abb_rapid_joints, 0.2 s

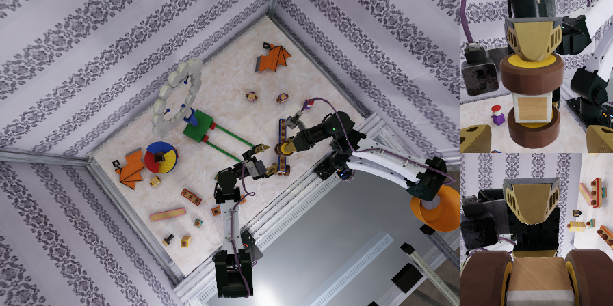R joints 14 49 23 22 -61 82, 207 -101 246, 26 97 -5, 5 -6 -100, 76. L joints -34 95 46 55 70 0, 219 -47 247, -27 -96 3, -96 27 -9, 61. Camera 259 98 950, 9 -6 -99, -65 -76 -1
T_ROB_R: MoveAbsJ [13.7,49.2,22.8,22.3,-60.6,82.1], vmax, fine, tool0;
T_ROB_R: g_MoveTo 75.5;
T_ROB_L: MoveAbsJ [-33.9,95.1,46.4,55.1,69.9,-0.4], vmax, fine, tool0;
T_ROB_L: g_MoveTo 60.9;

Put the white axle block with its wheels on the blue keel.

T_ROB_R: MoveAbsJ [13.7,49.0,22.7,23.1,-60.8,82.2], vmax, fine, tool0;
T_ROB_R: g_MoveTo 34.8;
T_ROB_L: MoveAbsJ [-36.4,97.9,48.1,57.8,67.3,-2.5], vmax, fine, tool0;
T_ROB_L: g_MoveTo 65.6;
